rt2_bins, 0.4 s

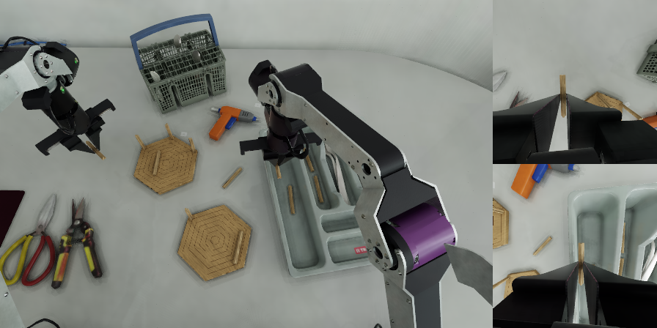R 407 -100 87, 0 0 -100, 17 -99 0, 8. L 434 328 88, -1 0 -100, 76 -65 -1, 7. Camera 104 -37 634, 48 1 -88, 2 -100 0

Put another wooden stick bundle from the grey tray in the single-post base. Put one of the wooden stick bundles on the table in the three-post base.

0 64 171 126 127 129 91 255 128 73 132 128 128 39 255
